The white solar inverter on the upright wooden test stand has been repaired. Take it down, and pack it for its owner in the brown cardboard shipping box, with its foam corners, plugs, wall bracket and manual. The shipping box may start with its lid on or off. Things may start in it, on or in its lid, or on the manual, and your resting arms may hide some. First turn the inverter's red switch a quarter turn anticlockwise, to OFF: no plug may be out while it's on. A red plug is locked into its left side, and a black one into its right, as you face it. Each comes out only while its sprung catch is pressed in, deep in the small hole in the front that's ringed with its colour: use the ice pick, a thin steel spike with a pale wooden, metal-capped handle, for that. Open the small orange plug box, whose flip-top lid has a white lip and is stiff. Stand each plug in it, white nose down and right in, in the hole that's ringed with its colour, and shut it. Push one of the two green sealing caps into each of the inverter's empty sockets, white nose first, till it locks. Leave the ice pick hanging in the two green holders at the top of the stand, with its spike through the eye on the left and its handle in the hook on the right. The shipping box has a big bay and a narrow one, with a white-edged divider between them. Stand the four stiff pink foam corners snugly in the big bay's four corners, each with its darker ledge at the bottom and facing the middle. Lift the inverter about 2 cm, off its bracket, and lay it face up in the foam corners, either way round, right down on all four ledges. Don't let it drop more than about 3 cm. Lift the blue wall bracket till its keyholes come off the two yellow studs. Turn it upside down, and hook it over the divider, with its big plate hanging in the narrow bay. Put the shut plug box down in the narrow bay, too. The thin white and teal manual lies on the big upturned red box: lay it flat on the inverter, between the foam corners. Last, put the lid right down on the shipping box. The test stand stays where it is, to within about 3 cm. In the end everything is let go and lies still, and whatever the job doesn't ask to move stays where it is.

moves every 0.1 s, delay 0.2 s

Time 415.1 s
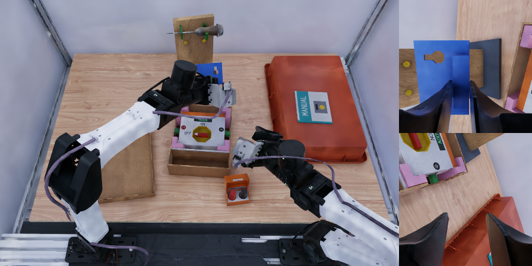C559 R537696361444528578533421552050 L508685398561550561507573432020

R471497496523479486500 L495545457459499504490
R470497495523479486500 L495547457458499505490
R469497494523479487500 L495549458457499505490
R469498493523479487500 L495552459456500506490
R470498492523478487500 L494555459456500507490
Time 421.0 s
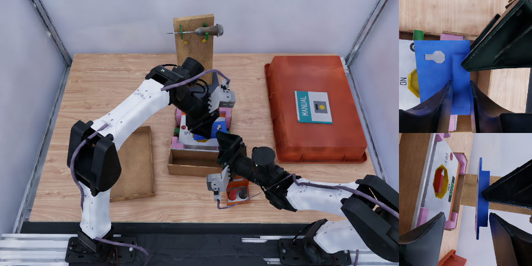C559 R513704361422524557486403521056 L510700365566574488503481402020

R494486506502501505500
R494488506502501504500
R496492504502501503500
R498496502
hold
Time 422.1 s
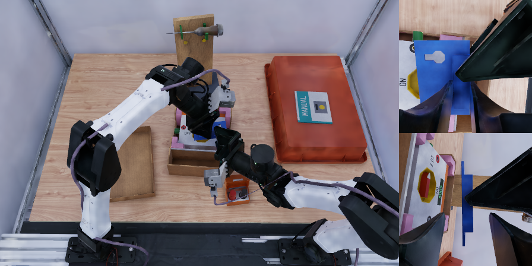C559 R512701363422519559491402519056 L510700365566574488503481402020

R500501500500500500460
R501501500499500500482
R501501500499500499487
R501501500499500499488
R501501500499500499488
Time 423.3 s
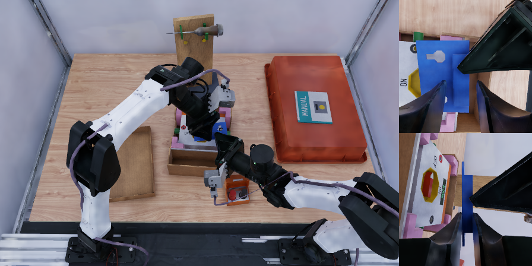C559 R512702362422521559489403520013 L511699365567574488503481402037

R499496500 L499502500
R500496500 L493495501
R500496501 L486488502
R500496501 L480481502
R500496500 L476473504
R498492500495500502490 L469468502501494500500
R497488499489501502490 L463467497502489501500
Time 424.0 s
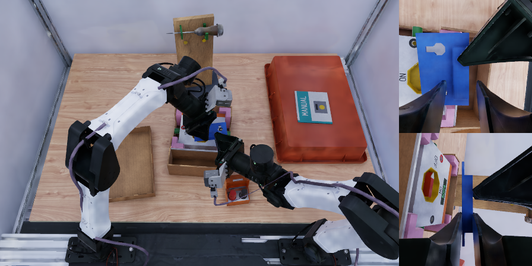C559 R512702362422521559489403521013 L507697366566574487503480402037

R497486499485502502490 L459470493502486502500
R497493497480502502490 L456475491501483503500
R498508495476502499490 L454482494499480505500
R499520494473501497490 L455490496497480506500
R499522493472501497490 L454490498497478507500
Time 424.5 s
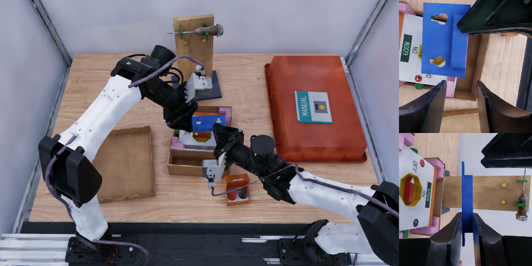C559 R510691364422521559496404528013 L494684364569572501516486402037

R499520492472501498490 L454490498498478507500
R498517491474501499490 L455489497498479507500
R498516492471502500490 L467495498497484506500
R499517492468502500490 L479501499496489505500
R499519493465503500490 L489509500495494505500
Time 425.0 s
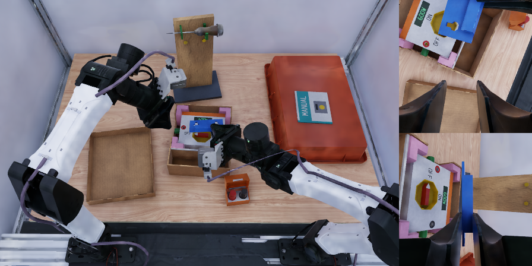C559 R508691363422534553497414550013 L479676363566573518537489408037

R499524492464503499490 L492511502495495505500
R499529489462502498490 L493511502496496505500
R499531487461502498490 L493510503496496504500
R499530487461502499490 L494510503496496504500
R499528486461502500490 L496508502497497503500
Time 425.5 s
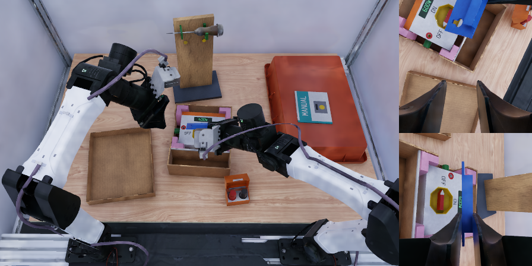C559 R506690364423547543501434575013 L477676362564575519540489409037

R499528485461502500490 L498507502497498502500
R498527484461501500490 L500504501
R498527483461501500490 L501502501
R498528482461501501490
R498532481461502501490 L501498500
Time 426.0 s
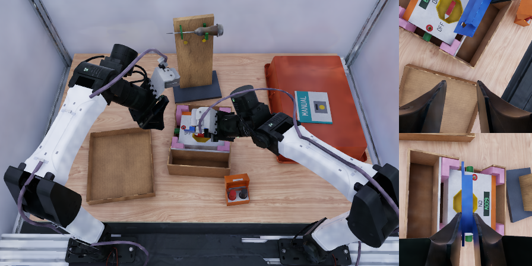C559 R504693364423557527505463593013 L476679363561577518543487411037

R498535481462502501490 L501498500
R499539483469501500490 L501498500
R501538485476500500490 L501498500
R502535487483499500490 L501498500
R502528488487499500490 L501498500
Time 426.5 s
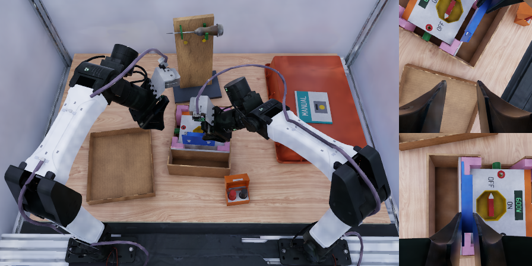C559 R503701363423562512509493599013 L476679363561577518543487411037

R503529489489499500490 L501498500
R503532489489499499490 L501498500
R504533489490499499490 L501498500
R504534490490499499490
R504532490490499499490
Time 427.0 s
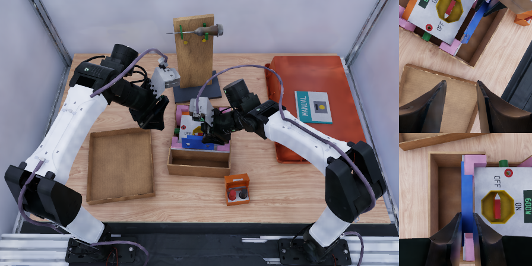C559 R502705363422562510509496600013 L476679363561577518543487411037

R505532491490499499490
R505535490490499498490
R506535490490499497490
R507536489490500496490
R508535487489500495490
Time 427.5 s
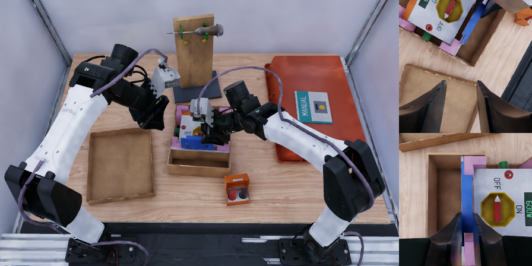C559 R501705364420559510508495600013 L476679363561577518543487411037

R510535487489500495490
R510535486488500494490
R510535486488500494490
R510534486488500493490
R510533485489501493490
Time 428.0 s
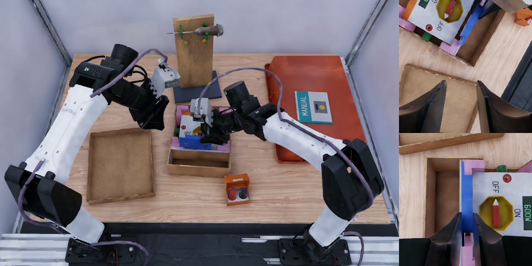C559 R501706364418557509507495600013 L476679363561577518543487411037

R511532486490501492490
R511532486490501491490
R511531486490502491490
R511531486490502491490
R511531486490502491490
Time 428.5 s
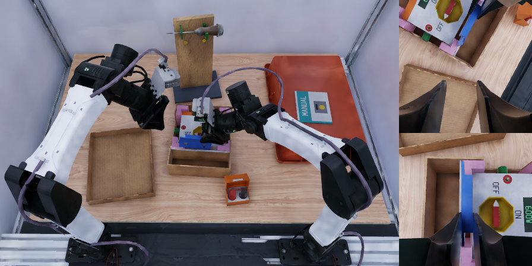C559 R501706365417556508507496600013 L476679363561577518543486411037

R510529486490501491490
R509527486491501492490
R509526486491501492490
R509526486491501492490
R508525486491501492490
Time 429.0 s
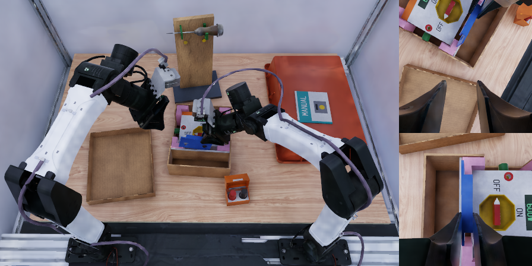C559 R502707365418557508508496600013 L476679363561577518543486411037

R508525486491501492490
R508525486491501492490
R508525486491500492490
R508525486491500492490
R508525486491500492490
R508525486491501492490
R508524486491501492490
R508524486491501492490
R508524486491500492490
R500500500500500500490
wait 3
R500496500
R500491500
R500486500
R500481500
R500477500
R499472500
R498473501
R496473502503499503490
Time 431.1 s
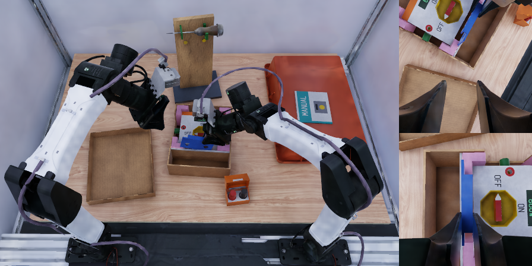C559 R503707364420560508509499600013 L476678363561577518543486411037

R496474498501498501490
R496474494500498498490
R496474490498498496490
R495477485497497495490
R497481482495497493490
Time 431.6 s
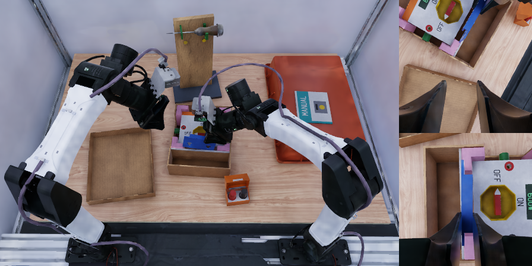C559 R504705364424564509511499599013 L476678363561577518543487411037

R498482482495498493490
R499481490498499496490
R498481495
R497488500
R495493503502499503490
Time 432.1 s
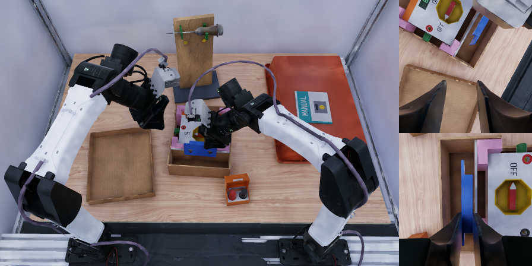C559 R505706358431573502509505599013 L476678363561577518543487411037

R493500504502499504490
R493506504503499504490
R493503504503499505490
R493501506504499506490
R491497508505498507490
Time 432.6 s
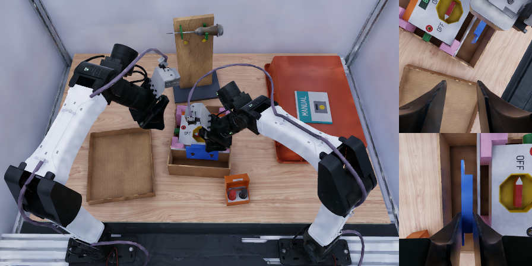C559 R506711358433574501510507599013 L476678363561577518543487411037

R491497509505498507490
R490494507504498506490
R490493507504498506490
R491492507504498506490
R491493507504498506490
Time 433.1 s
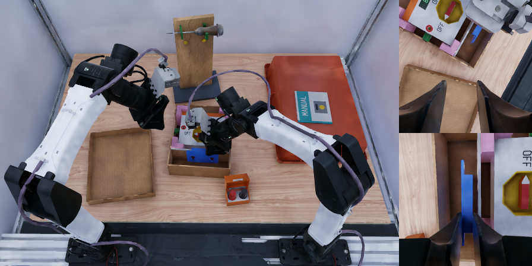C559 R505715358433574501510507599013 L476678363561577518543487411037

R492495506504498506490
R492496506504498506490
R492493506504498506490
R492489507504498506490
R492486507504498506490
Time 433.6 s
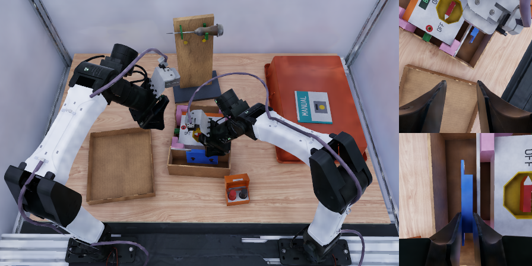C559 R505718358433574501510507599013 L476678363561577518543487411037

R492485506504498506490
R492485506504498506490
R492485506504498506490
R493485506504498506490
R494486505503498506490
R495487504503498505490
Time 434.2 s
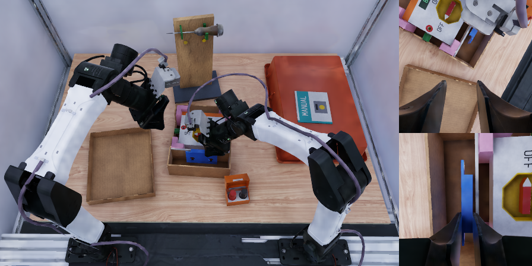C559 R504718359432573502509506599013 L476678363561577518543487411037

R496489503502499504490
R497490501502499502490
R497491501
R498492501
R499493501
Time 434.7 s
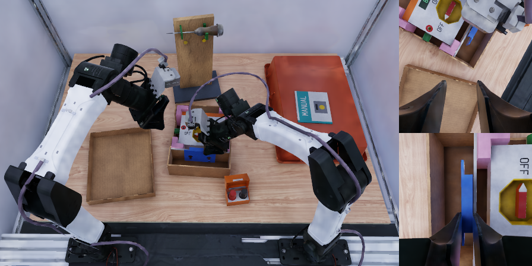C559 R504717360430571501507506600013 L476678363561577518543487411037

R500495500
R500498499
hold
R501503498
R502503498
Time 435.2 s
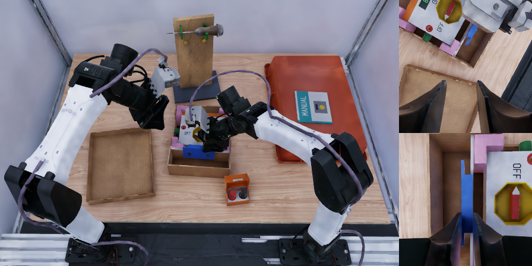C559 R503714361428570503507503600013 L476678363561577518543487411037

R502503498
R502503498
R501503498
R501502499
R501502499
R501502500
hold
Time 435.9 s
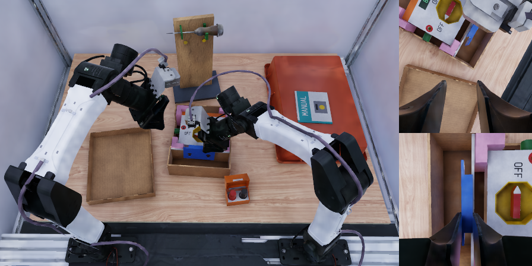C559 R503714360429570502507504600013 L476678363561577518543487411037

hold
R501502502
R501502504500501498490
R502502506
R501503508501501497490
R501504507501501497490
R502507506500501497490
R502512504499501497490
R502515503499501497490
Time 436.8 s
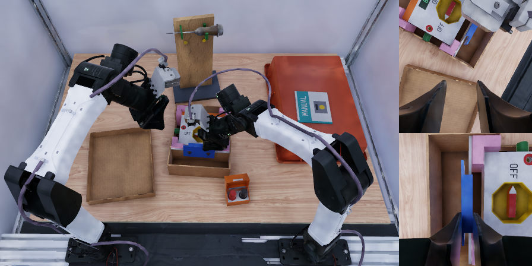C559 R503713361429571504508502600013 L476678363561577518543487411037

R501517504
R501521504
R501523503
R501525503500501498490
R501523502
